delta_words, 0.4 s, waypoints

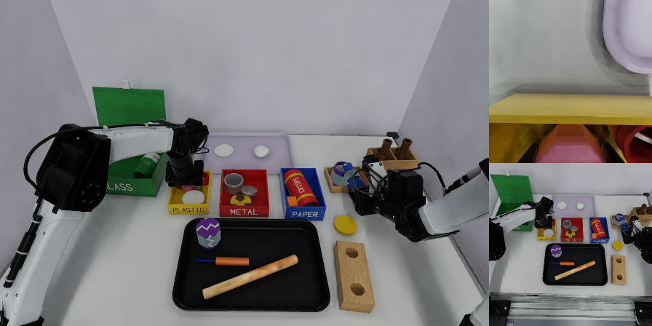R 321 612 586, -18 49 85, -98 0 -21, 44. L -160 656 649, 0 96 29, 100 -1 2, 49. Camera 677, 1 66 75, 100 -1 0

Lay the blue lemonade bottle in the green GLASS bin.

R right 4 up 7 near 13 tipnear 15 tipright 3 close 44 L left 16 up 70 near 46 tipnear 1 cw 3 tipleft 1 close 2
